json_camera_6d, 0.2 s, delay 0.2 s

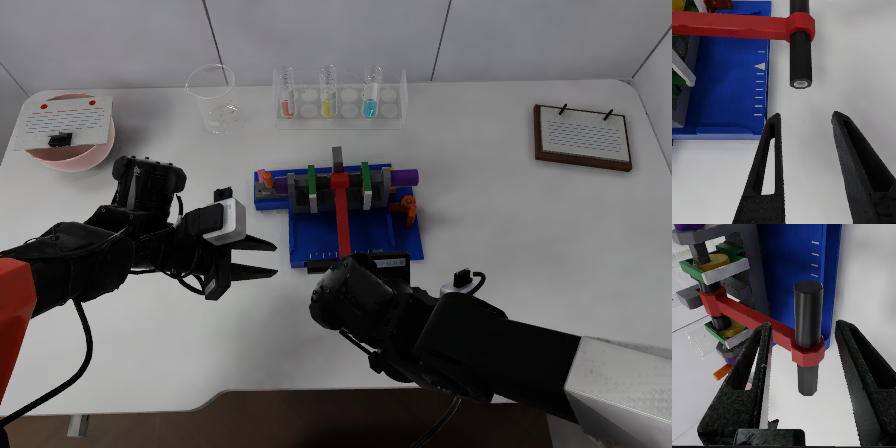R 55 62 620, -6 -30 95, 4 95 30, 36. L -90 48 616, 87 15 47, 9 88 -46, 28. Camera 696, 0 -46 -89
{"right": {"position": [0.055, 0.062, 0.620], "rotation": [0.997, -0.055, 0.048, 0.038, 0.952, 0.303], "gripper": 0.036}, "left": {"position": [-0.090, 0.048, 0.616], "rotation": [0.480, -0.443, -0.757, 0.093, 0.884, -0.458], "gripper": 0.028}}

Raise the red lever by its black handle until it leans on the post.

{"right": {"position": [0.058, 0.057, 0.639], "rotation": [0.998, -0.059, 0.039, 0.045, 0.954, 0.295], "gripper": 0.036}, "left": {"position": [-0.090, 0.048, 0.616], "rotation": [0.480, -0.444, -0.757, 0.093, 0.883, -0.459], "gripper": 0.027}}
